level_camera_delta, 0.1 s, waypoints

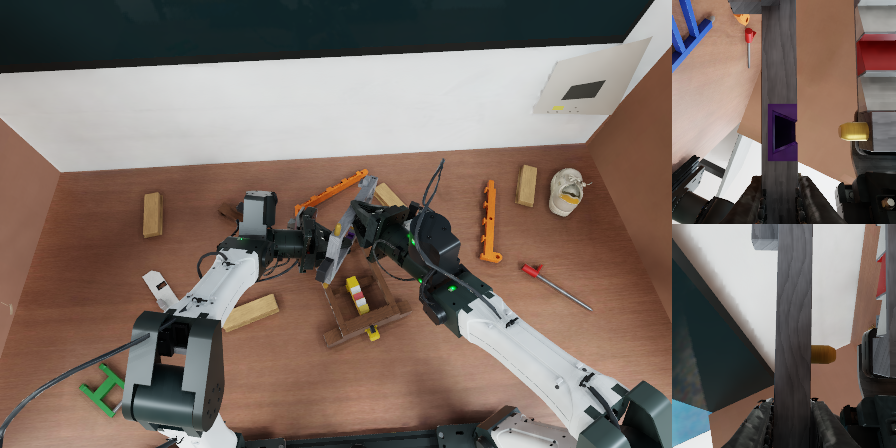R 35 577 349, -63 21 75, -17 90 -40, 14. L 12 663 315, 97 22 7, 17 -90 40, 14. Camera 865, -1 88 48, 100 1 0

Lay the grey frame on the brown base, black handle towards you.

R501500499501499500515 L499500500501499499486
